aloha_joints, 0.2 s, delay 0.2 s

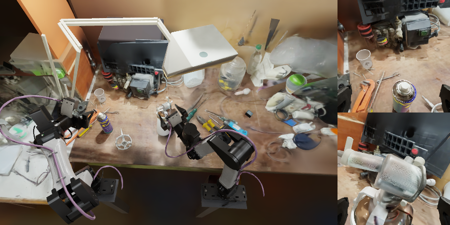R joints 44 100 27 75 10 -18, 333 -29 202, 83 56 4, 52 -80 30, 89. L joints 37 50 45 -32 49 31, 273 357 276, 87 -29 -40, -32 -95 -2, 89. Camera -187 -48 986, 55 2 -84, 5 -100 1
[0.648, 0.872, 0.778, -0.558, 0.859, 0.542, 1.00, 0.769, 1.743, 0.471, 1.309, 0.177, -0.315, 0.99]

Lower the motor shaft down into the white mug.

[0.648, 0.872, 0.778, -0.558, 0.859, 0.542, 1.00, 0.799, 1.567, 0.336, 1.273, 0.199, -0.304, 1.00]
